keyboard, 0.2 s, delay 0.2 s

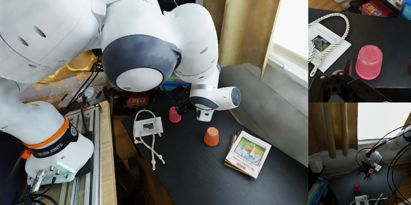R 43 618 598, -54 62 57, 73 0 68, 88. Camera 771, -12 68 72, 98 18 0

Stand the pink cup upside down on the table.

-
